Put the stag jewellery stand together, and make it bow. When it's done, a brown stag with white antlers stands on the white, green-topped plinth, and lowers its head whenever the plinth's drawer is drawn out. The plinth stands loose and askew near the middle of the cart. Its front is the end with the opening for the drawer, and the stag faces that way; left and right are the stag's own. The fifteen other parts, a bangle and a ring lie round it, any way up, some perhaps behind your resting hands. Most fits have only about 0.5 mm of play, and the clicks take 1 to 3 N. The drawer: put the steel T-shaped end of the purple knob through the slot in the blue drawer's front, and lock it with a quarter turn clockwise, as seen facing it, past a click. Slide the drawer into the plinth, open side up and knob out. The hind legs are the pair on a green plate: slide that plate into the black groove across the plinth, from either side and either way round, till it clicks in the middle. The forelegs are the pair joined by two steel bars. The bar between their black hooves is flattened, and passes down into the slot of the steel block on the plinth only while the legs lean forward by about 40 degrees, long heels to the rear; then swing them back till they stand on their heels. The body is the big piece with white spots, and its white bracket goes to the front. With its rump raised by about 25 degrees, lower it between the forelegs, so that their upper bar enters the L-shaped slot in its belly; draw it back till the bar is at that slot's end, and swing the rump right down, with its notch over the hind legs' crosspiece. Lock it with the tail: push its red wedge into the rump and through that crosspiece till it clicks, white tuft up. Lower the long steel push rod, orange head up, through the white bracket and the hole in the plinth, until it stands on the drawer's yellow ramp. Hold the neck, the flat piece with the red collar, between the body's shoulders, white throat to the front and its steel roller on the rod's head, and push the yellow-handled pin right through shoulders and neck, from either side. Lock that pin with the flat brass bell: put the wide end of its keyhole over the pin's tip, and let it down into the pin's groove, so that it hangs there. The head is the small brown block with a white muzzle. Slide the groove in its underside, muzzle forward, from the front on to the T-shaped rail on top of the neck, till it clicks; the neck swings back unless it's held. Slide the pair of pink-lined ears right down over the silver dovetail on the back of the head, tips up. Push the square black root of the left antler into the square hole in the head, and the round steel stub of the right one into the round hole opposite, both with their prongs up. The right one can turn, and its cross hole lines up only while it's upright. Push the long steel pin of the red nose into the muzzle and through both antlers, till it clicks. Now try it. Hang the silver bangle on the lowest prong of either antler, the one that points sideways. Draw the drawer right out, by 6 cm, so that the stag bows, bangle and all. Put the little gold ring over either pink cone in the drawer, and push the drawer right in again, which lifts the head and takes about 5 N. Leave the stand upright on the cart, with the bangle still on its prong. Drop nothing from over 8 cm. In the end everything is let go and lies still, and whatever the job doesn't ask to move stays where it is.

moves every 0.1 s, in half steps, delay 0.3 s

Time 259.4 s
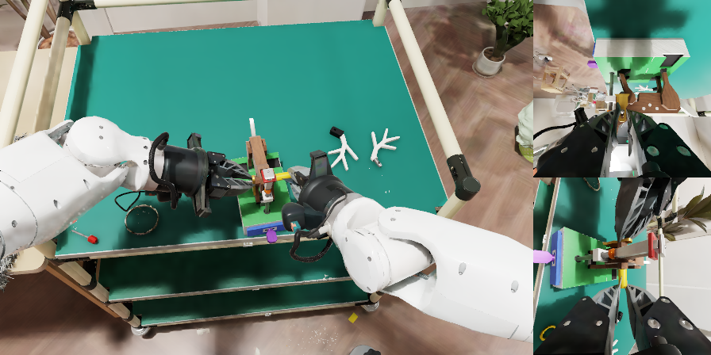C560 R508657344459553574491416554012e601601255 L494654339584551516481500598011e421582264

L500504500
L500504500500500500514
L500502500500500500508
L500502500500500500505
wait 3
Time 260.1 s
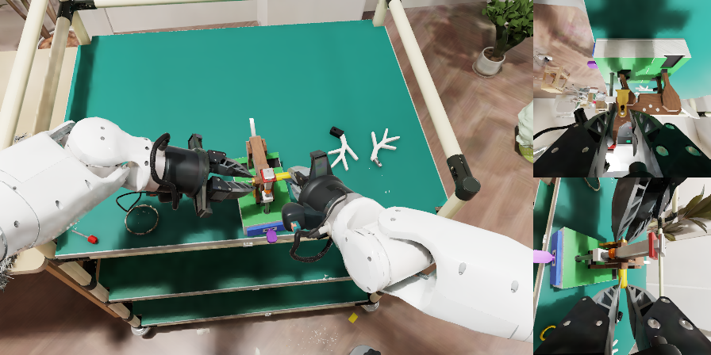C560 R508657344459553574491416554012e601601255 L494655339584551516481500598020e421582264

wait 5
R498500500500500500514 L500500500500500502506
R498500500500500500513 L500500500500500500506
R500500500500500500510
hold
hold
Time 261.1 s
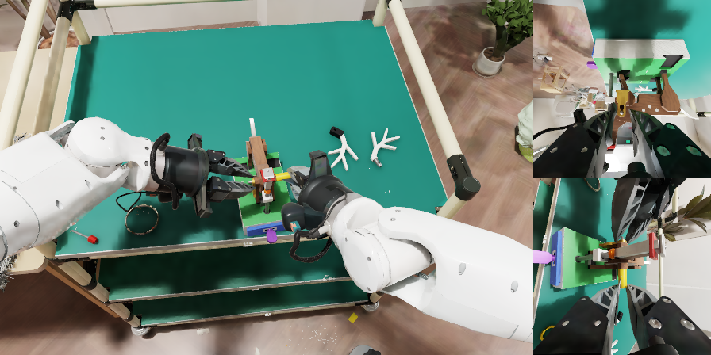C560 R508657344459553574491416554019e601601255 L494655340584551517481500598023e421582264

hold
R509492488 L482488497498492502500
R515484477 L466476496498484502500
R509486482 L456472502498474502509
R500494492 L456480504496466504509
L452486505494464504505
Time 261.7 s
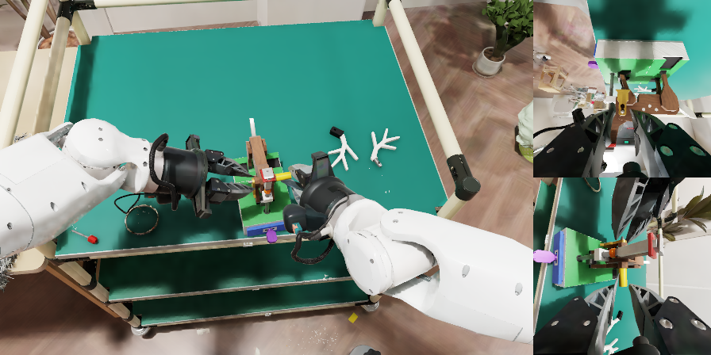C560 R509656342459553574491416554024e602600254 L492654339583552519477501597025e418580263

L445490509494464502500
L437498515494464502500
L431502516494464502500
L429506520496464504500
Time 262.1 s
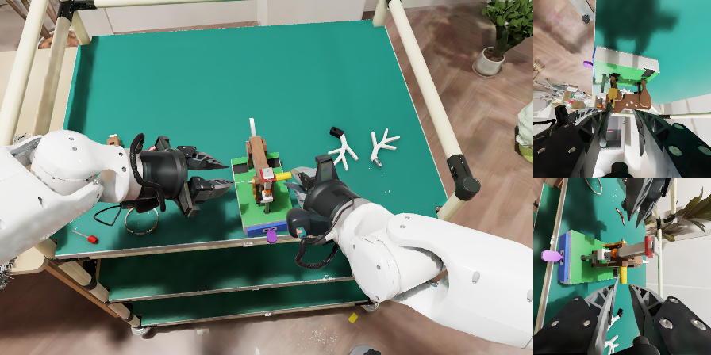C560 R510655341459553574491416554024e603600253 L483651341575555537454503589033e408573256

L431510522496466504500
L455508514496478502500
L453512513496480502508
L441516521496472502508e485514485
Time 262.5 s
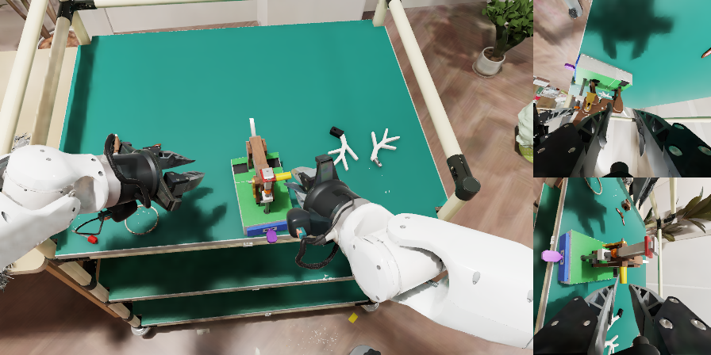C560 R510655341459553574491416554024e603600253 L469652346561558553432504573033e402572250

L447514517496476502505e487516487
L451516519496478500500
L440518527498472502500
L445518521498476504500
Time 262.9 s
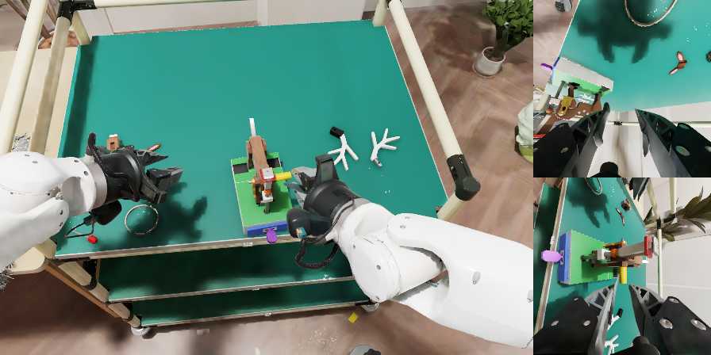C560 R510655341459553574491416554024e603600253 L458654349550561561420505560041e399573248

L449520521496476502500
L440522529496470502500
L455520522496476502500
L457522522496476502500
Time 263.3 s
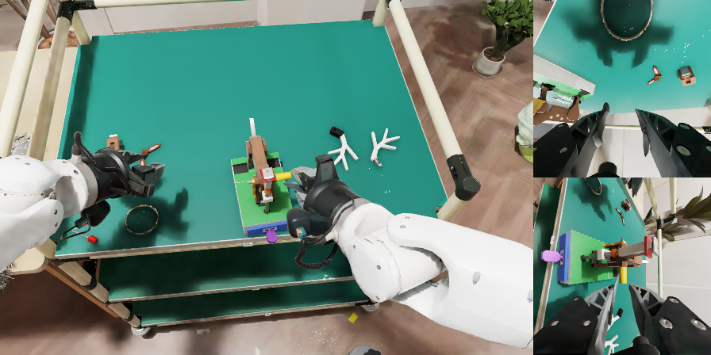C560 R510655341459553574491416554024e603600253 L447658354538563568411505546041e399575247

L446526529496470504500
L461522520496478502500
L467522522496478502500
L458524528496472504500
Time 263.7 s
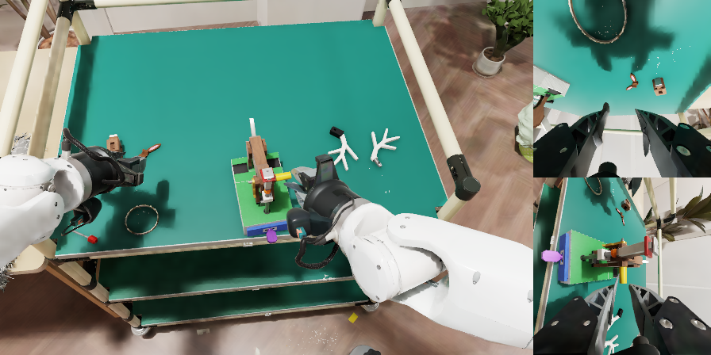C560 R510655341459553574491416554024e603600253 L436662359523566572404505527041e400577249

L471520520498480502500
L477518517498482502500
L475520519498478502500
L483518517498480502500
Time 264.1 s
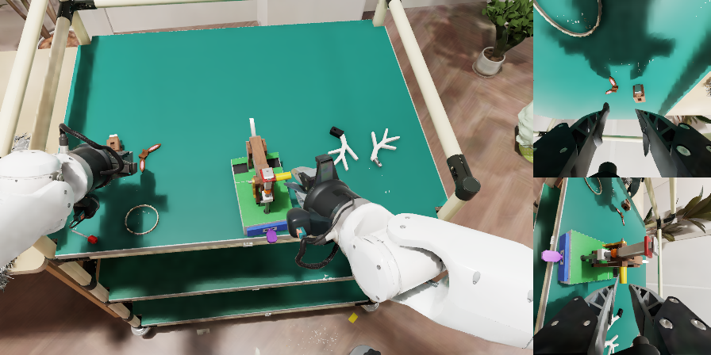C560 R510655341459553574491416554024e603600253 L428667364509568573400504509041e404581252

L487514513498484502500
L491510512498486502500
L493510512498488500500
L495510510498488500500
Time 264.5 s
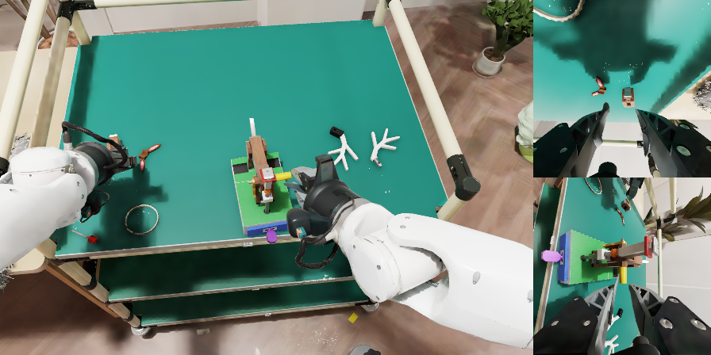C560 R510655341459553574491416554024e603600253 L424671367498569572400502495041e407584255

L493510510498488502500
L495510510498488502500
L495510510498488500500
L498506506498494500500
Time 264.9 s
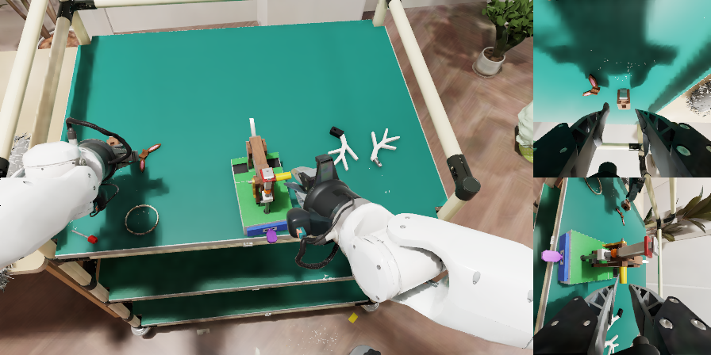C560 R510655341459553574491416554024e603600253 L422673369491570571401501486041e411586258

hold
hold
hold
hold
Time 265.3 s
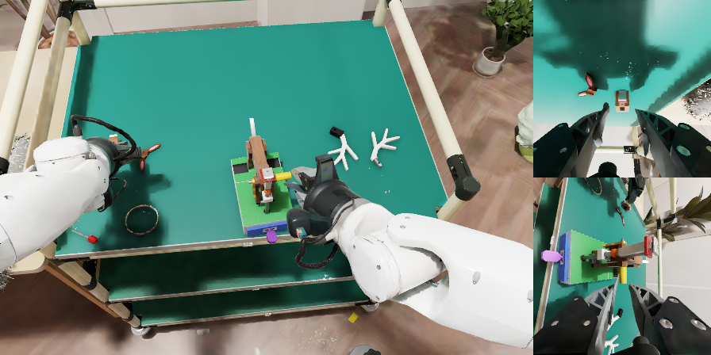C560 R510655341459553574491416554024e603600253 L421674370487571569402501480041e414588260

L500518508502498500496
L499532514
L499534510
L497526510
L497522512
L499520510500500502500
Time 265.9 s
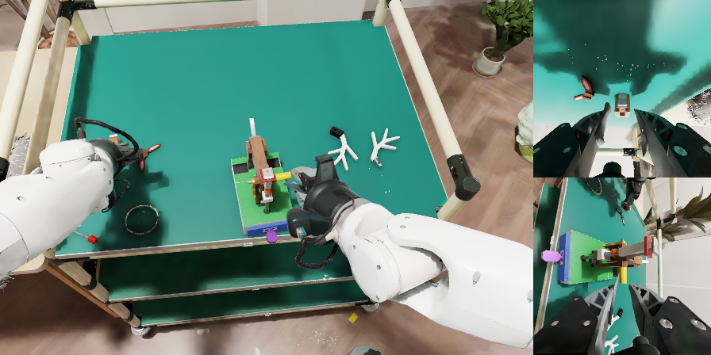C560 R510655341459553574491416554024e603600253 L421678372486571569402501479038e417591261

L498514508
L500508504
L498508504
L498510508
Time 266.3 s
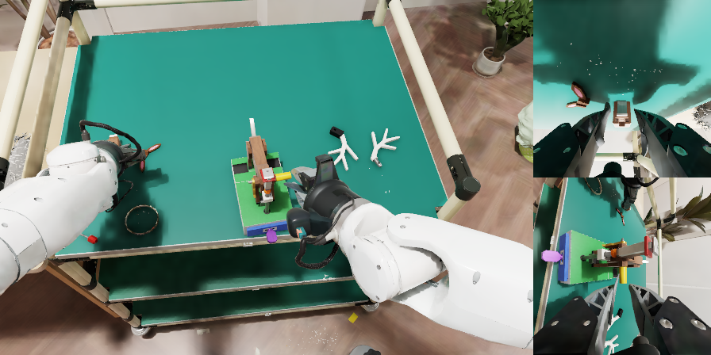C560 R510655341459553574491416554024e603600253 L421682374485570569402500479038e421595262

L497512510
L498510508
L498506504500500500462
L500502502500500500462
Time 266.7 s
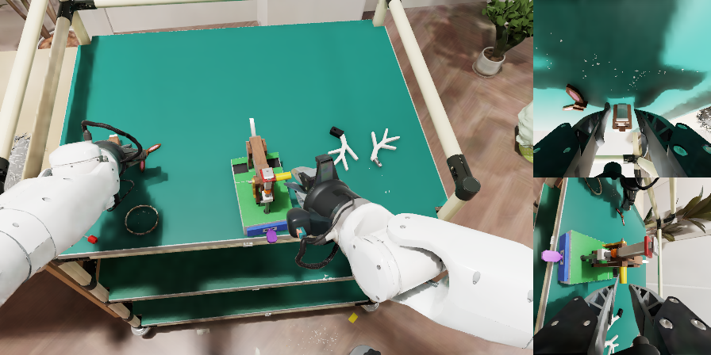C560 R510655341459553574491416554024e603600253 L420684376485570569402500479038e424597263

L500500500500500500476
L502500500500500500476
L500500500500500500476
hold
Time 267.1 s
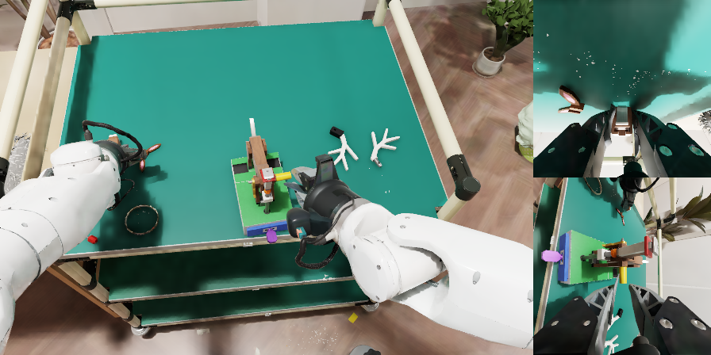C560 R510655341459553574491416554024e604599253 L420685377485570569402500479024e426598263

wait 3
R504484494495490512500 L502480500502506502490
R507468488489480521500 L502460500504512502490
R516454495485478523500 L504450500510522505490
R514444501485476523500 L512454495514530507490
R513436511489478521514 L527458485514534509490
R513434513489478521514 L533454484514534509490
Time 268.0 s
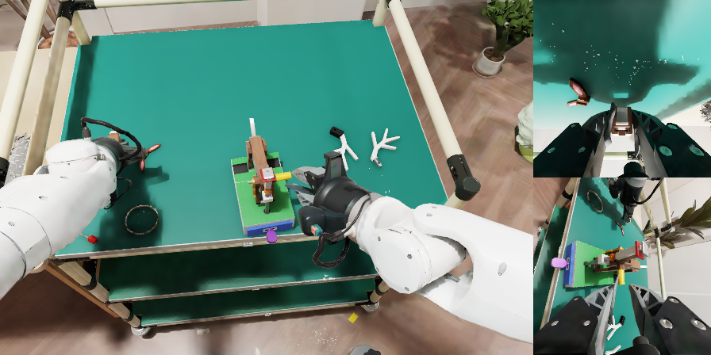C560 R510651338446552566494420559024e607597250 L422680377489569572401499486024e422595262

R509434515487478523508 L545450480514534507490
R511434519487480523500 L549450479514534507490
R503436518487478523500 L559448475512534507490
R501438520487478521500 L564448473512532509490
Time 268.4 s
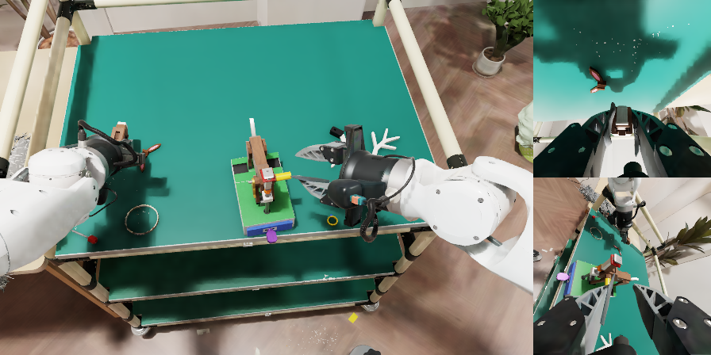C560 R511639337426548548495426567037e610593248 L428671374504560580401494510024e413587259

R499450520489480519500 L561450475514530507490
R495462518489484517500e468514532 L557456475512526505490
R493474514491486516500e470516528 L545466478508522504490
R489480511491486516500 L549464481508522504490
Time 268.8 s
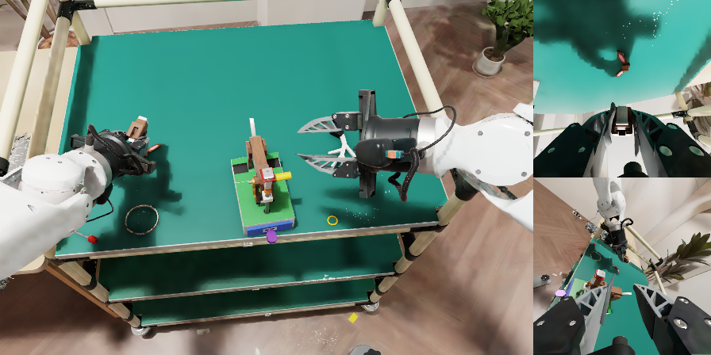C560 R511627339412539529495433574038e606592252 L441661370521553582407486533024e407580256

R489486509489486515500 L551462479510522507490
R487486509491486516500 L551464479510522505490e489490489
R491492510493490512500 L551464477510522505490e489492489
R492498508496494508500 L555464477510522505490
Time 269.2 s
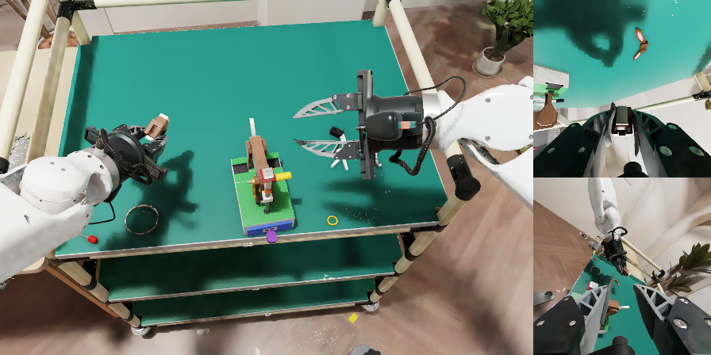C560 R508621340406530515493438579038e600594258 L452653365533549581414480547024e405575254

R494500504496494506500 L555464479508522504490
R496502502 L553464479508524504490
R500502504 L557464477510526505490
L553468479510522505490
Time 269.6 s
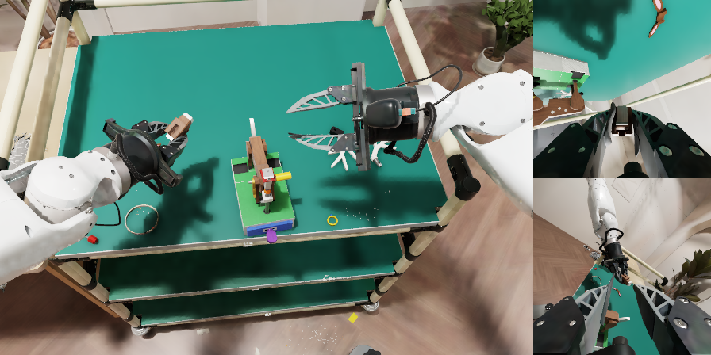C560 R506619341403523507492442581038e594596263 L463646360544545578424473559024e404573252

L553470479510522505490
L557468475510526507490
L547472481510522505490
L549470481510524505490
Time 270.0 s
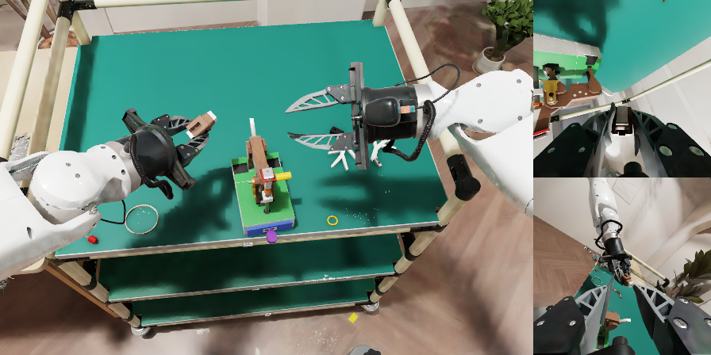C560 R506620342403522505492442581038e592597264 L474639356555541572435467569024e404569253

L551474477510528507490
L539476486510520505490
L528480492510518505490
L531482490510520507490
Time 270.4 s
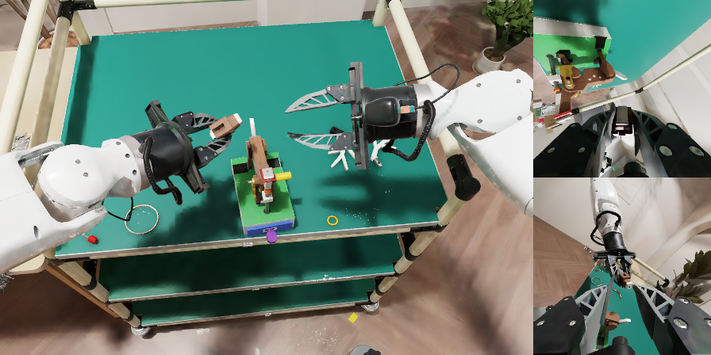C560 R506620342403522505492442581038e592597264 L485634351567539564450460577024e406567253

L527482491508518506490
L516488495506512502490e502504502
L514490497506514502490e502508504
L514492497506514502490
